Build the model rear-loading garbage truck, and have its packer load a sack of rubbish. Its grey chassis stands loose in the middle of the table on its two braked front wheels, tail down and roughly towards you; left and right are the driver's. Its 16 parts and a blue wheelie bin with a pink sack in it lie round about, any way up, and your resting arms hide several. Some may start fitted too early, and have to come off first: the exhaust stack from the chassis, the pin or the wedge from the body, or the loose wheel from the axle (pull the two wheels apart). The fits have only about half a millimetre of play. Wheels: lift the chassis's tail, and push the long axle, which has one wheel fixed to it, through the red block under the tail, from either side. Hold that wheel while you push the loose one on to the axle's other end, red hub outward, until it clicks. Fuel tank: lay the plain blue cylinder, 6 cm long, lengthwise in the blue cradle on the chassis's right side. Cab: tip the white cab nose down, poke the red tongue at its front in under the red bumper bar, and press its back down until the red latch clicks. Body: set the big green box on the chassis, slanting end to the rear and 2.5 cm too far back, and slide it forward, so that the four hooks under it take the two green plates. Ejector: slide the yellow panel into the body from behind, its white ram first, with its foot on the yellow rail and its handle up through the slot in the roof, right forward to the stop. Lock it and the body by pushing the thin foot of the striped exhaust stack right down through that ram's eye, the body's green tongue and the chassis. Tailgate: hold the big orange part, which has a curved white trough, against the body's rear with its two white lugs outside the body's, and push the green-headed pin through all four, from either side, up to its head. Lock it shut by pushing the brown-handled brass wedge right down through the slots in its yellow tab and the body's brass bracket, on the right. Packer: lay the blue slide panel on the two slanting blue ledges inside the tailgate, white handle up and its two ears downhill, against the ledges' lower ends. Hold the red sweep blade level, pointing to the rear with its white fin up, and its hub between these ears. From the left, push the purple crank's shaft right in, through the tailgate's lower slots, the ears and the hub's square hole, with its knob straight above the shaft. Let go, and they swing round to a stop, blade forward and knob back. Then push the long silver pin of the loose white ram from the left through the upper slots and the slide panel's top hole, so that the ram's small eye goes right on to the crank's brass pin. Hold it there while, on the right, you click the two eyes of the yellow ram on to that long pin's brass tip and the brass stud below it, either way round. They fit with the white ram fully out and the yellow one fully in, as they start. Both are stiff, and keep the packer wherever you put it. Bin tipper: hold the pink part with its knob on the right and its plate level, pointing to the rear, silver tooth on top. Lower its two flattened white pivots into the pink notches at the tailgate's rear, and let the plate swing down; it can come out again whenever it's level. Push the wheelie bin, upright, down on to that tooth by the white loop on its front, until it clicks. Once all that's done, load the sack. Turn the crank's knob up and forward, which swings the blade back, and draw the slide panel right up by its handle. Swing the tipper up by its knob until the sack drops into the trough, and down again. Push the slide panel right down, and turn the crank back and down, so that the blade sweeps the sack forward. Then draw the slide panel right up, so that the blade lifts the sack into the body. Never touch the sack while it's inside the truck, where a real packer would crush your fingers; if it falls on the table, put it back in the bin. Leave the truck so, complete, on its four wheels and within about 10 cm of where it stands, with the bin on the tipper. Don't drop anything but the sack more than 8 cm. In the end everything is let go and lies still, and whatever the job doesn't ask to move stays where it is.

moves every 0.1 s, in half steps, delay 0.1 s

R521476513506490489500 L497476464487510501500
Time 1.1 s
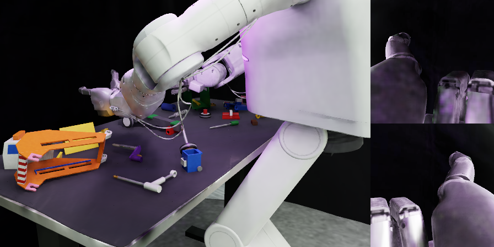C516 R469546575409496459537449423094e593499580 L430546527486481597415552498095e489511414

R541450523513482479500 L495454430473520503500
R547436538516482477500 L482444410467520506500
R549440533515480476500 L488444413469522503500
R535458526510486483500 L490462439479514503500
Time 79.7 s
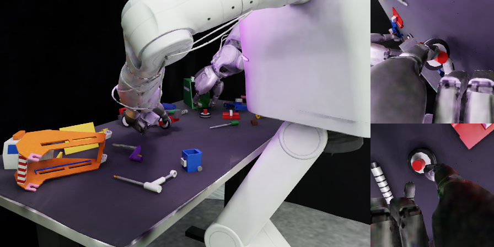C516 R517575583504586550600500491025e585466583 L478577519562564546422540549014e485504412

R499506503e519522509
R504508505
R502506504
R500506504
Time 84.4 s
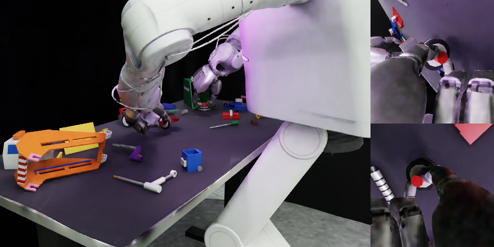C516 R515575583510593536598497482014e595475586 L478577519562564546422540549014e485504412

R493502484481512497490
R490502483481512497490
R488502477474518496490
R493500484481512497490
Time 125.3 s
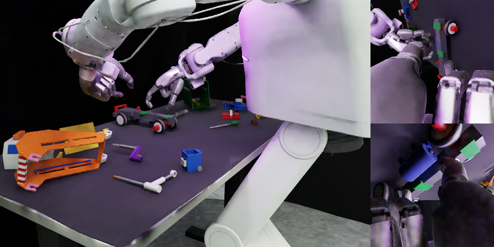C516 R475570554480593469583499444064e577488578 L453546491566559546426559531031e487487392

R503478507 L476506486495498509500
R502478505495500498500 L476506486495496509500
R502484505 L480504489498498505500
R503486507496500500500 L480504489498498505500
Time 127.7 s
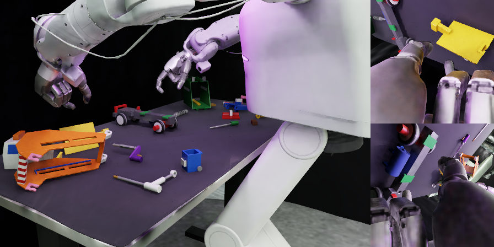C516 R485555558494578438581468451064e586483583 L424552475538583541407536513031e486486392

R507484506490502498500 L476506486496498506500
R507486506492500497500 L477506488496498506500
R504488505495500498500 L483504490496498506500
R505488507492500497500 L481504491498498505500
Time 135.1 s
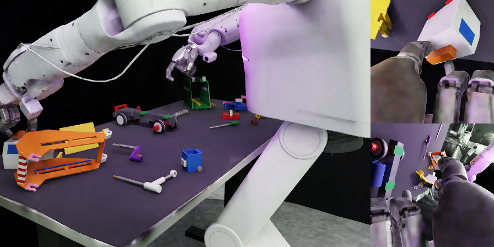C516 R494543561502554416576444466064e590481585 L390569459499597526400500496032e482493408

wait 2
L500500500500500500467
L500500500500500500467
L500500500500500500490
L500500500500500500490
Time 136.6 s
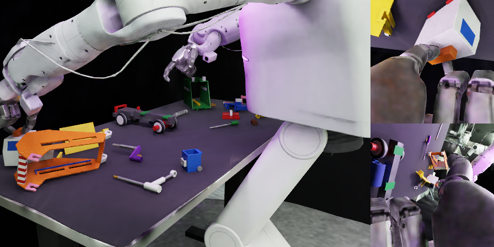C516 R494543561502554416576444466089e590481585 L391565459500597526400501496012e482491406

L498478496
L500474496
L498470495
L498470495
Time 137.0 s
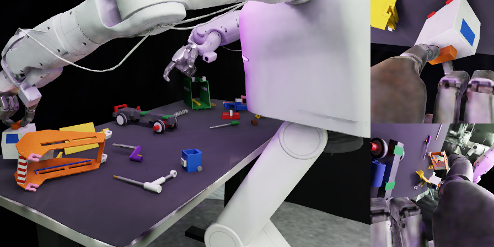C516 R494543561502554416576444466089e590481585 L391560458500597526400501496012e482489403

L499470494
L499470494
L499474494
L508478499501500497490
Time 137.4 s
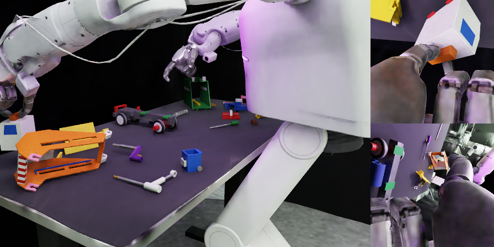C516 R494543561502554416576444466089e590481585 L391555457500597526400501496012e483486400

L516480502500500496490
L519480503502502495490
L519480505502502495490
L519480505501502493490
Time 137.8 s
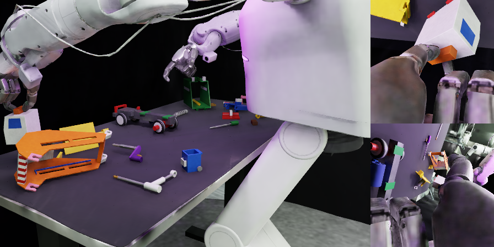C516 R494543561502554416576444466089e590481585 L394551458503596526400504497012e484485398

L519480505501502493490
L514484502
L516492506502500495490
L521498508501500493490
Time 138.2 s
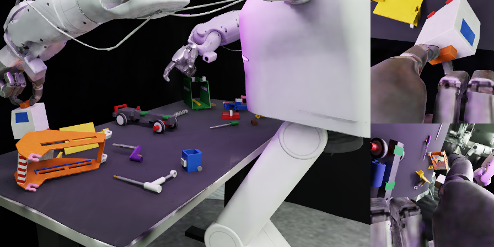C516 R494543561502554416576444466089e590481585 L399548459509596527400510498012e485483395

L525498511501502493490
L525498511501502493490
L525498511501502493490
L525498511503502492490
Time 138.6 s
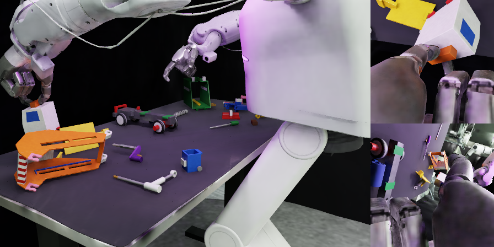C516 R494543561502554416576444466089e590481585 L405548461514595528401515499012e485483394

L525496511503502492490
L518498507499502494490
L518498507499502494490
L523498512501500493490
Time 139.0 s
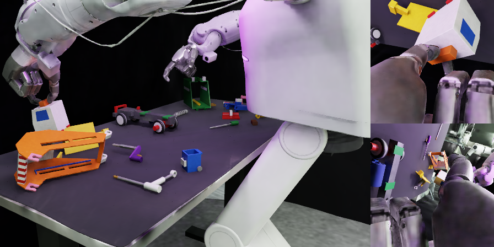C516 R494543561502554416576444466089e590481585 L409548463520594528402521501012e486483393

L525498511503500492490
L525498511503502492490
L524498509501502493490
L525498511501502493490
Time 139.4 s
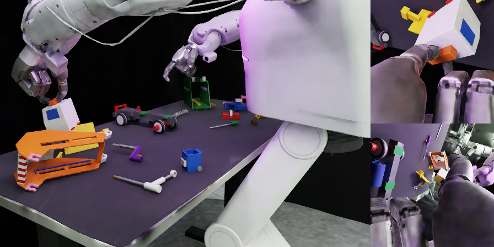C516 R494543561502554416576444466089e590481585 L415548466526592529404526502012e486482392

L525500511500502491490
L519500509501502493490
L519498509502502495490
L524498509501502493490
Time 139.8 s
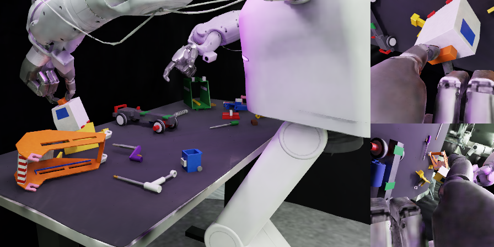C516 R494543561502554416576444466089e590481585 L419548468531590529405531504012e486482391

L525498511501502493490
L525498511501502493490
L525500511500502491490
L525500511500502491490
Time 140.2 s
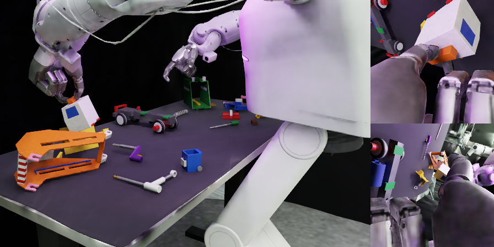C516 R494543561502554416576444466089e590481585 L425548470537588529407537505012e487482391

L525498513503502492490
L519498509502500495490
L518500507499500494490
L524498509501502493490
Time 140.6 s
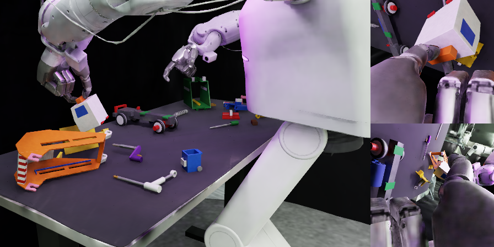C516 R494543561502554416576444466089e590481585 L429548472542586530409542506012e487482391

L527498512503502492490
L525500511501502493490e498488501
L525500511501502493490e497486503
L524494514503502492490
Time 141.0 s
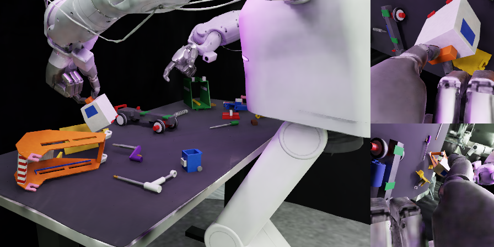C516 R494543561502554416576444466089e590481585 L435547474547583530412547508012e487481391

L525498511500502491490
L519498509499502494490
L519498509502502495490
L523498512503502492490
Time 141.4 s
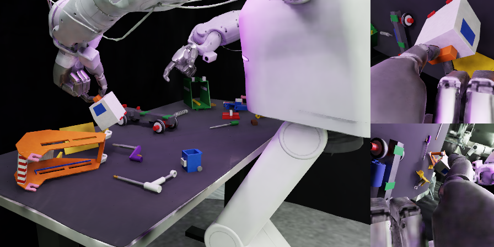C516 R494543561502554416576444466089e590481585 L440547476552580530415552510012e486481391

L525500511501502493490
L527500512501502493490
L527500512500502491490
L525500511500502491490e495486504
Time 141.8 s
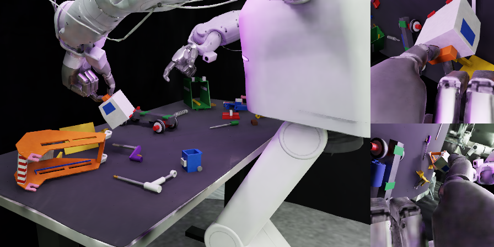C516 R494543561502554416576444466089e590481585 L445547479557576530418557511012e486480391

L525498511503502492490e497484503
L516494511
L519498509502502495490
L525498511500502491490
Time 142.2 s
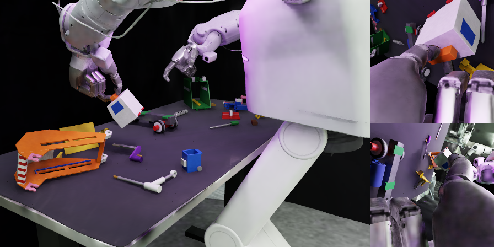C516 R494543561502554416576444466089e590481585 L450547481561573530421560513012e486479392

L527500512500502491490
L525500511501502493490
L525500511501502493490e496484506
L527498512500502491490e495482509
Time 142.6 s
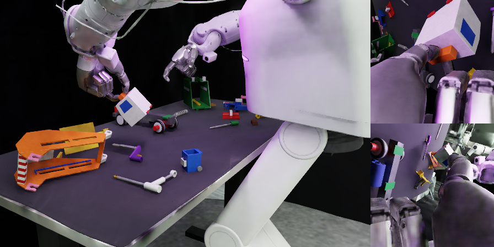C516 R494543561502554416576444466089e590481585 L456548483566569529426565515012e486479392

L524494514503502492490
L517498510502502495490
L519500509501502493490
L525500511501502493490
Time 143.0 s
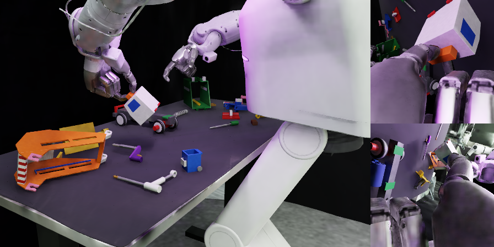C516 R494543561502554416576444466089e590481585 L460547485570565529429569516012e485476394

L527500512501502493490e495484509
L526498510500502491490e496482511
L524494514501502493490
L525498513501502493490
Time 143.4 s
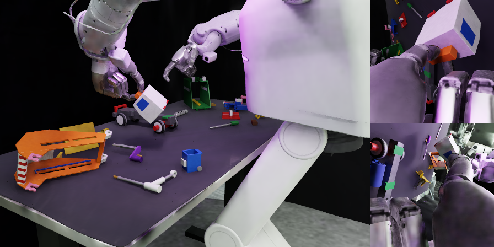C516 R494543561502554416576444466089e590481585 L466547488574561528434573518012e484475395

L525500513501502493490
L519500509501500493490
L519500509501500493490e496482511
L524500509501502493490e495478513
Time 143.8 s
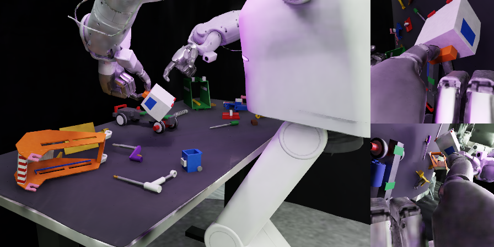C516 R494543561502554416576444466089e590481585 L471547489578556528438577518012e483475396

L524496514501502493490
L525498513503502492490
L525498513503502492490
L525498513501502493490
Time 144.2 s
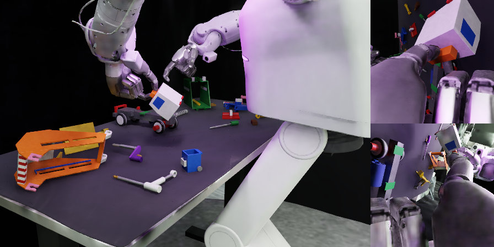C516 R494543561502554416576444466089e590481585 L476546492581551528443579521012e483472399

L526500510501502493490e494484516
L519500509501502493490e494480516
L518496512502502495490
L525498511501502493490
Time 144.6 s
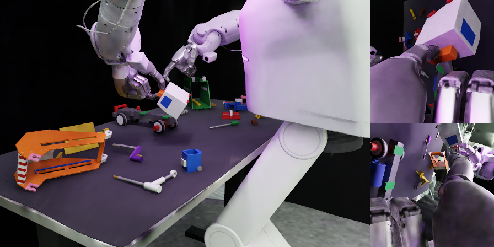C516 R494543561502554416576444466089e590481585 L481546494584547527447582522012e482471401

L525498511500502491490
L525500511500502491490
L527500512501502493490e495486518
L527498512503502492490e495484519
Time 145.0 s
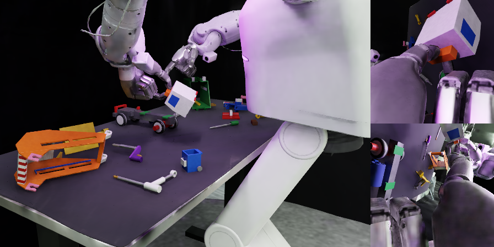C516 R494543561502554416576444466089e590481585 L486547496587541526453585523012e481471403

L524496514503502492490
L519500509501502493490
L521500508499502494490
L525498511501502493490
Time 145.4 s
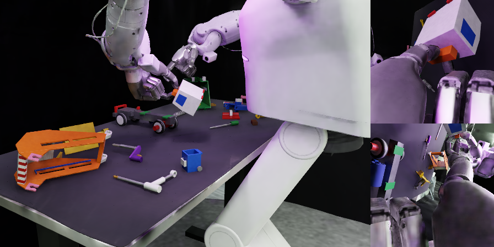C516 R494543561502554416576444466089e590481585 L491546498590536525458587525012e480469406

L525498513503502492490
L525498513501502493490e495492519
L527498512500502491490e495490519
L525498513500502491490
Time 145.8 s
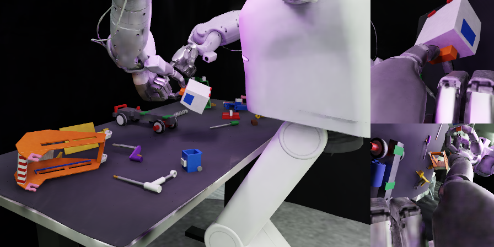C516 R494543561502554416576444466089e590481585 L496546501592531524463589526012e479469409

L527500512501502493490
L521500508502502495490
L519498509501500493490
L523498512502500490490
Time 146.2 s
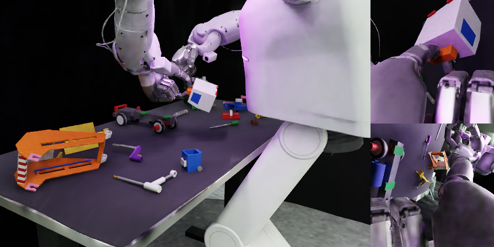C516 R494543561502554416576444466089e590481585 L501546503594526523468591527012e479470412

L527500512503502492490
L527500512501502493490
L525498513500502491490
L525498513500502491490
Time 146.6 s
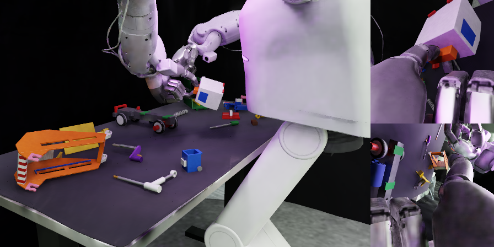C516 R494543561502554416576444466089e590481585 L506546505595520522474592528012e478471414

L527498512503502492490
L521498508502502495490
R500492511 L509500505
R500486520502498499500
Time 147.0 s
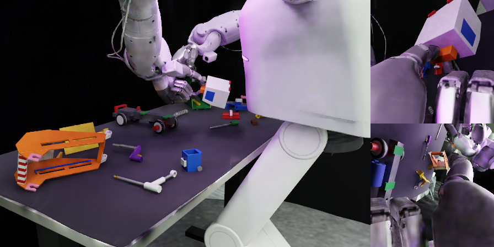C516 R494542562502554416576444466089e590481585 L510546507596516521478593529012e478472416

R501484522
R500484520501496502500
R501484522
R501482522
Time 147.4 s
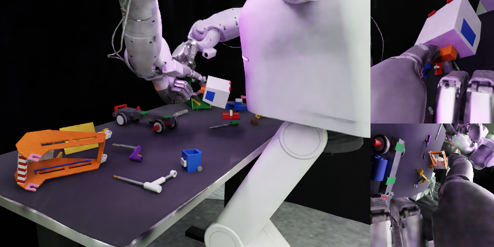C516 R494539567504555416577445467089e590480585 L510546507596516521478593529012e478472416

R499482522501498502500
R499490513
R507492495507486506500
R512488484511474510500
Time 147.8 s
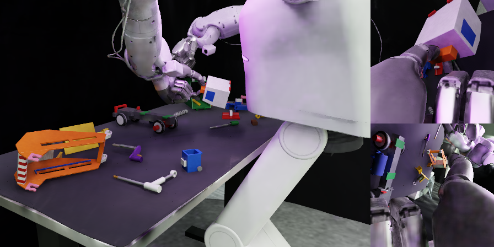C516 R495536570506557418580448469089e589478584 L510546507596516521478593529012e478472416

R509488485508480508500
R508494483507484506500
R509496476508480508500
R510496474509478509500
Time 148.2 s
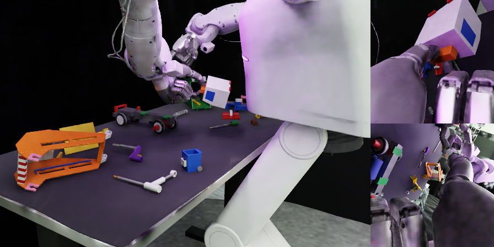C516 R497534566515563423587455479089e589477585 L510546507596516521478593529012e478472416

R506498484505488507500
R504498485505488507500
R508496479508482508500
R510494474510480509500
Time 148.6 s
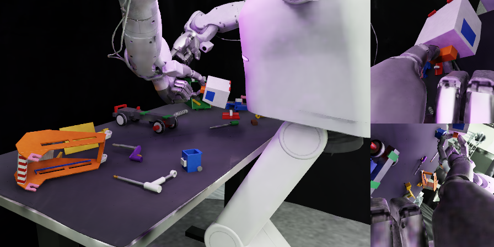C516 R498534561520567429591460488089e589475585 L510546507596516521478593529012e478472416

R506498484507488506500
R505498487504488505500
R508498479508482508500
R510496474509478509500
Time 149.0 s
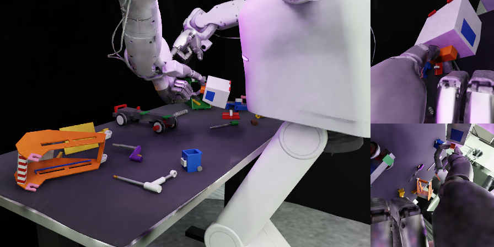C516 R500533557525572435594465497089e589474585 L510546507596516521478593529012e478472416

R506496484505486507500
R506498484505488507500
R510498478508482508500
R511496475509478509500
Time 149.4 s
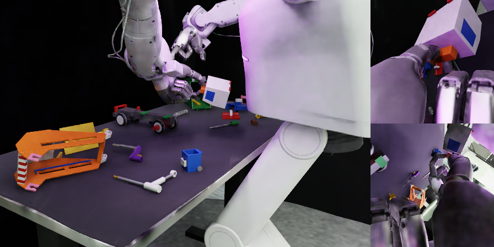C516 R501533554527576441595470505089e589473585 L510546507596516521478593529012e478472416

R506496484505488507500
R506498484506488504500e503506501
R508498479508482508500e500504500
R510498474509478509500
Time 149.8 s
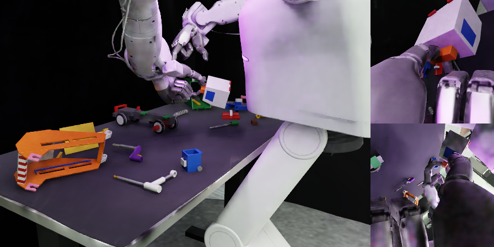C516 R503532549530581450595475517089e589472585 L510546507596516521478593529012e478472416

R506496484507488506500
R506496484504488505500
R508498479508482508500
R510496474509478509500
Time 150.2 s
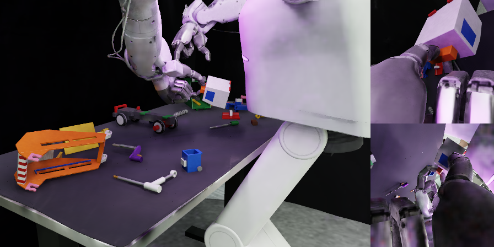C516 R505531546531585457594478526089e588471584 L510546507596516521478593529012e478472416

R506496484505488507500
R506498484507488506500
R508498479508482508500
R510496474509478509500
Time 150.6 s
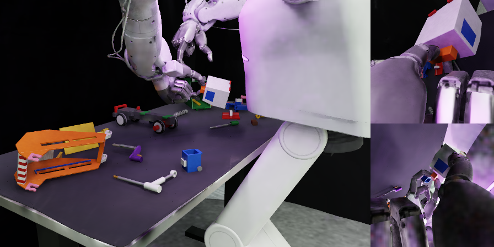C516 R507531541531588465592482536089e588469584 L510546507596516521478593529012e478472416

R504496485505486507500
R504494485504486505500
R510496478508480508500
R508494474509476509500
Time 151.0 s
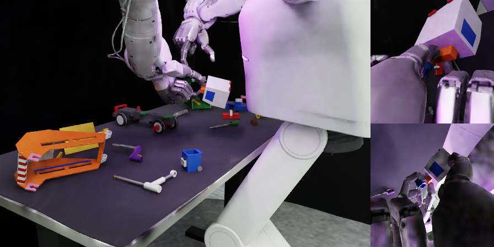C516 R509530536529592475587485547089e585459582 L510546507596516521478593529012e478472416

R504496485504486505500
R504496485504486505500
R510496478507480506500
R510494474508476508500
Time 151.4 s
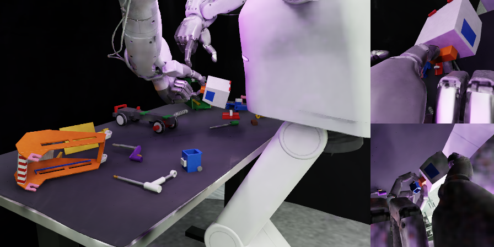C516 R510529532527595484581487556089e582451578 L510546507596516521478593529012e478472416

R504496485504486505500
R504496485506486504500
R510496478508480508500
R511496475508478508500
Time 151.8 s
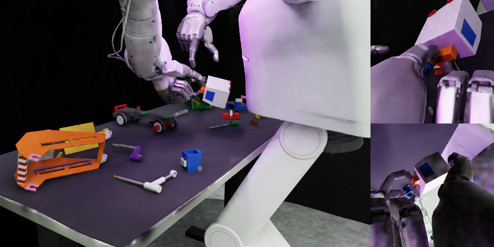C516 R512528528523597492574488566089e580444574 L510546507596516521478593529012e478472416

R505498487504488505500e490478483
R506498484507486506500
R509496476508480508500
R510496474509478509500
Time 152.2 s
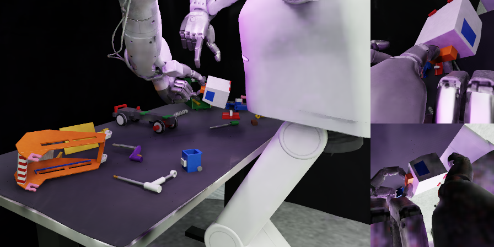C516 R513528524519598499566488574089e579440571 L510546507596516521478593529012e478472416

R506498484507488506500
R504498485505488507500
R508496479508482508500
R510496474509480509500e491472475
